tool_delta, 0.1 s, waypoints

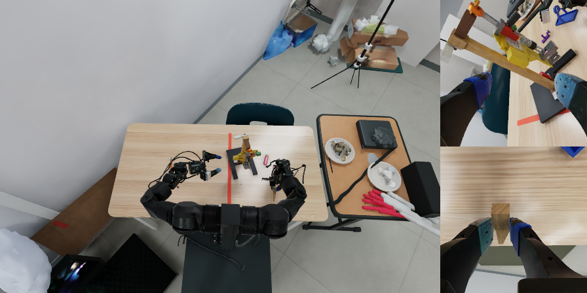R 296 1285 394, -4 94 -33, 100 1 -9, 14. L -3 1097 471, 95 18 24, -1 81 -58, 62. Camera 1328, 0 89 46, 100 0 0

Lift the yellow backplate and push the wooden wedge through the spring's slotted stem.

R516482469536522510486 L493508527517484533501
